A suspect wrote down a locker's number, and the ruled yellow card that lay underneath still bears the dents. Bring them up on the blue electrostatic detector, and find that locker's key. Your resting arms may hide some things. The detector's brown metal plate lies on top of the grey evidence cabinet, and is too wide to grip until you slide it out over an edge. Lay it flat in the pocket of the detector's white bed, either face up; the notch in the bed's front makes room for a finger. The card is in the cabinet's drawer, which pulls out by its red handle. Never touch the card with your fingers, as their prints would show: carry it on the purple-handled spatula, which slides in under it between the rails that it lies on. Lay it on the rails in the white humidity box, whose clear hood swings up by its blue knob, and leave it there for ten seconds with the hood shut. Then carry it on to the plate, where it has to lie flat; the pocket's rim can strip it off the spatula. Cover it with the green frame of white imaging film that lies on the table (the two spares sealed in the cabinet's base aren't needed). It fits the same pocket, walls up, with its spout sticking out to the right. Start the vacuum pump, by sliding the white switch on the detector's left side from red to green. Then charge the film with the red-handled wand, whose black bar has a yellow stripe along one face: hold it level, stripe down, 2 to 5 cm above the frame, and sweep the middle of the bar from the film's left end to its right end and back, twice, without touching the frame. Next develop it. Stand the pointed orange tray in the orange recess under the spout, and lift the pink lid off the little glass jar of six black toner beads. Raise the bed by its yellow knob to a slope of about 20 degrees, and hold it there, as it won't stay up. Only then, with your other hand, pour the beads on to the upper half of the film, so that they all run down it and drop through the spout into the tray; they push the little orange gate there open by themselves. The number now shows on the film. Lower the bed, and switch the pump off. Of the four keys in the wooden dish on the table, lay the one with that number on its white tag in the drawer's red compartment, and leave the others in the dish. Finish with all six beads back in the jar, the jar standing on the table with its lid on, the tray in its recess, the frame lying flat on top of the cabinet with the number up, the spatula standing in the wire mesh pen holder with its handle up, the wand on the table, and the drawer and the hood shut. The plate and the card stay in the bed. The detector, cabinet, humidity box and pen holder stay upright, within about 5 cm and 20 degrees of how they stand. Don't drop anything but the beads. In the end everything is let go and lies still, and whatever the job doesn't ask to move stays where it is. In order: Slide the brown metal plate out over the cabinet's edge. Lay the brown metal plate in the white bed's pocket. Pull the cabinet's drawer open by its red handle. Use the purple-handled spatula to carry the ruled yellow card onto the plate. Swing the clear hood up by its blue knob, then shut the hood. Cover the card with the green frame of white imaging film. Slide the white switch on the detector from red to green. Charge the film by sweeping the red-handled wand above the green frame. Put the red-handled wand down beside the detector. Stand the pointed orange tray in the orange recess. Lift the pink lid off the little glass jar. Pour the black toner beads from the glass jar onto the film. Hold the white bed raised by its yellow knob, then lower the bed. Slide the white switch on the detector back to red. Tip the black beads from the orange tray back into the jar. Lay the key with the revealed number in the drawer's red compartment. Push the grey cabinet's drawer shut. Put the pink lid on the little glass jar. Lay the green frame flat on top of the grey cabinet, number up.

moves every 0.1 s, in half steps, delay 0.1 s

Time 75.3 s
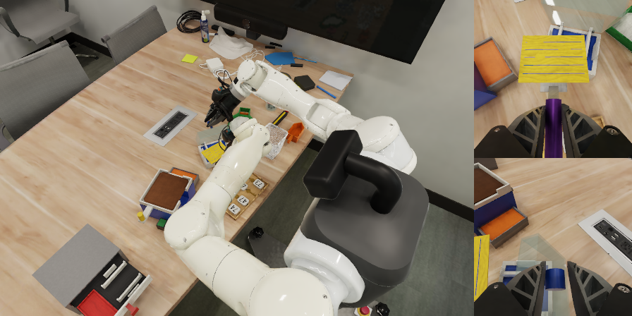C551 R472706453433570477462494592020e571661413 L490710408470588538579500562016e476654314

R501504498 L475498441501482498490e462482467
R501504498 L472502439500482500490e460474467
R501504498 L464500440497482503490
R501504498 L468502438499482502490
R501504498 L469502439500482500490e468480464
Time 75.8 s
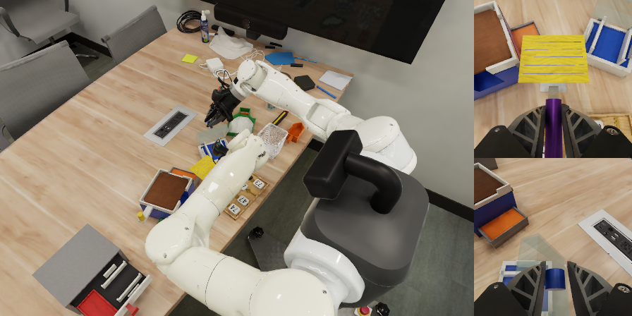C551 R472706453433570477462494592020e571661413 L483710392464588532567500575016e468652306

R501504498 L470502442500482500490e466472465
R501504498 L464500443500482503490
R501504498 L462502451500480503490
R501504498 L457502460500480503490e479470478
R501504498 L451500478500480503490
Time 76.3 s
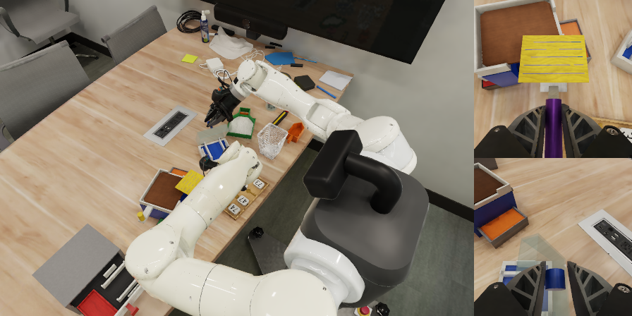C551 R472706453433570477462494592020e571661413 L474710379459588525552500586016e461647298

R501504498 L451500491500482503490
R501504498 L460502499502484501490e493470502
R501504498 L466500501502488501490e492462507
R501504498 L468500502499492504490
R501504498 L476502501500492503490
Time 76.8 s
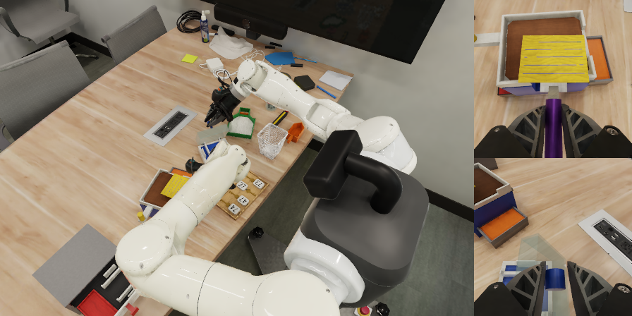C551 R472706453433570477462494592020e571661413 L464710377455587520540500592016e459640297

R501504498 L483502502500494500490e498470509
R501504498 L484502500500494500490e497460510
R501504498 L479498501500494503490
R501504498 L482502501500494503490
R501504498 L484502500
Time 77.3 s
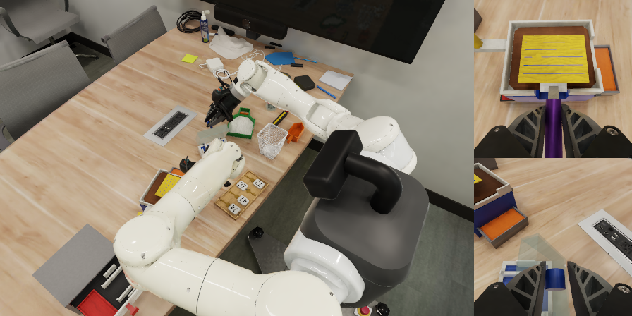C551 R472706453433570477462494592020e571661413 L460710378453587518534499594016e458635299

R501504498 L492502501e501472508
R501504498 L496502499e501474508
R501504498 L494498498
R501504498 L497502497
R501504498
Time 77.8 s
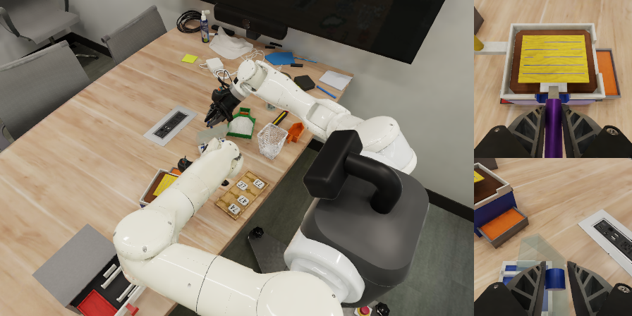C551 R472706453433570477462494592020e571661413 L459710378452586517533499594016e458632300

R501504498
R501504498
R501504498
R501504498
R501504498
R501504498
R501504498
R501504498
R508506481502498501500 L502512501
R515510463504498501500 L502522501
R521516452504498501500 L501530498
R522520451 L501530498e506488515
R522526451502498501500 L501518498e506476515
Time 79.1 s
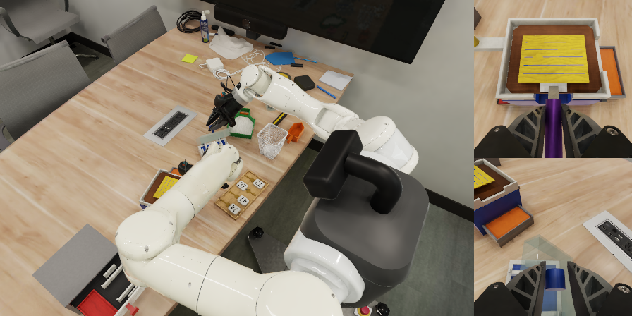C551 R474707447432570479462490592020e578664411 L459714378453586518533499594016e459633300

R519530454504498501500 L496502499
R518536458504498501500 L516500493
R516538461 L538500487
R515538466504500501500 L551500485e507480516
R514536470506502502500 L550500486e509474520
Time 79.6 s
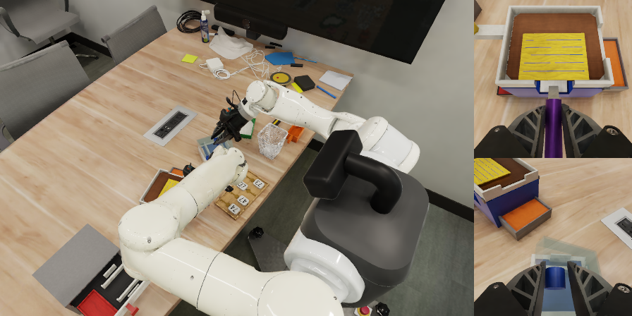C551 R479714437431570481461486591020e588669407 L463715376452586517533499595016e460630302

R511536473505500504500 L548498485
R510536478505500504500 L548500482
R504520488 L544502484
L537500489e514474521
L532500490e515468523
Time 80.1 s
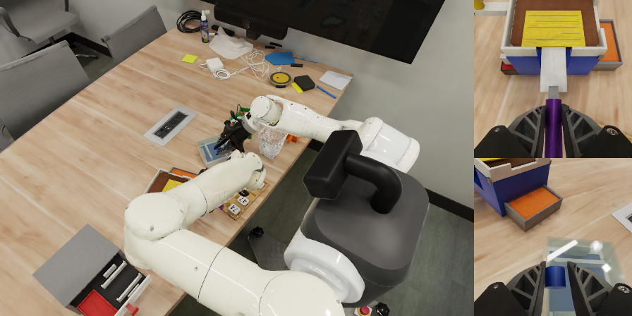C551 R481722432430570484462482590020e594672403 L474715372452586517533499595016e462627306

L515498494
L515500494
L517500495
L518500494e510484513
L514500496e508482512
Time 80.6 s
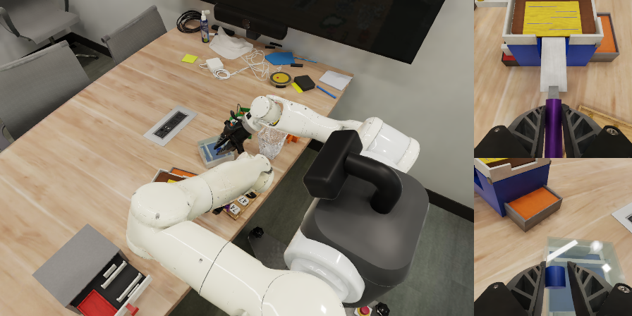C551 R481722432430569484462482590020e594672403 L479715371452586517533499594016e464623309

L510500498
L512502494
L513500493
L511500493
L507500498
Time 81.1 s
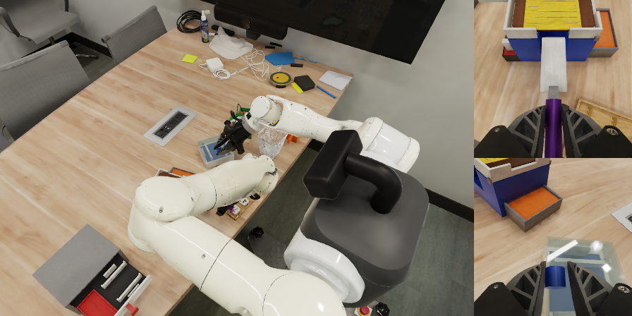C551 R481722432430569484462482591020e594672403 L481715370452586518533499594016e465621311

hold
hold
hold
hold
R500500500500500500520 L505484504496514502490
R500500500500500500520 L505468509492530504490
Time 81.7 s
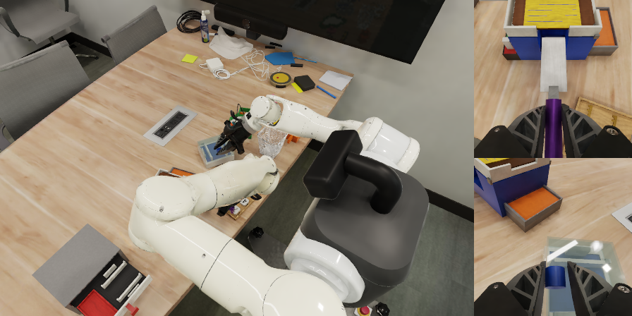C551 R481722432430570484461482591023e594672403 L482715370452586518535500594016e465620311

R519476508500500500513 L507462513492534504490
R539454516 L506466512495530503490
R541450520 L505472509495524503490
R532464536500510497500 L504472508495522503490
R527472555498518493500 L505472509496524502490
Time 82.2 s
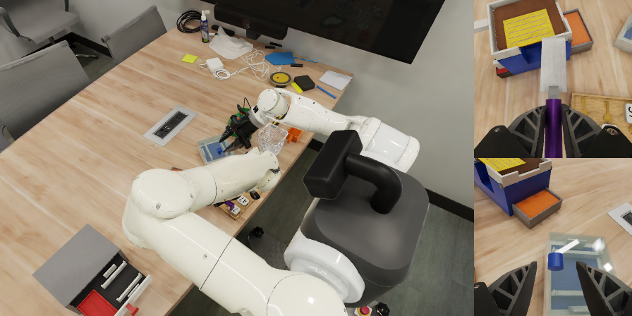C551 R488716434431570484462484591039e599668404 L483707372455586523558508581016e465613309

R524472566498518493500 L505472509496524502490
R522474569495520493493 L505472509495524503490
R519476575495522493493 L507472511496524505490
R519474575495522493495 L507472511497524503490
R511480550498514496500 L505482507497516500490
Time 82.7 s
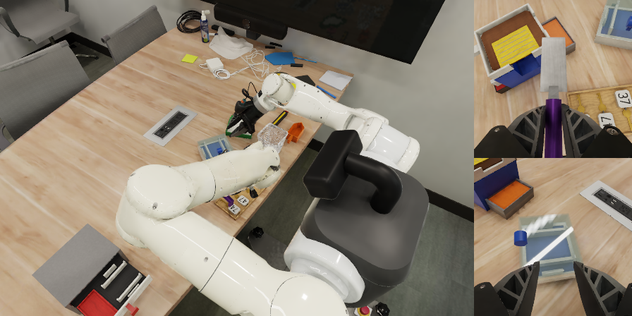C551 R495711450434575492478491597033e599664407 L485701374458586529574514566016e465607307

R511482550500514497500 L502480507496516502490
R517482562497520495500 L505476507495522503490
R521476576498524493500 L505472509497524503490
R513482551498514496500 L505482507499514502490
R512482548498514496494 L503482505496514502490
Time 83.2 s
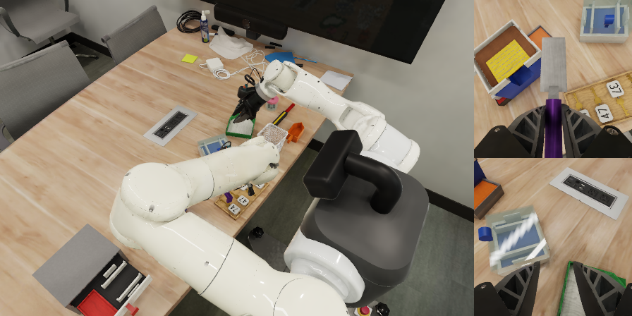C551 R499707464437578499493496600032e595661411 L486696376462587532584518552016e465603305

R517480562497520495494 L505478507495522503490
R519474575498524496500 L504472511496524502490
R513482551500516497500 L503480505499514502490
R514482550500516497500 L502480507497514503490
R519480562498520496500 L507478508495522503490
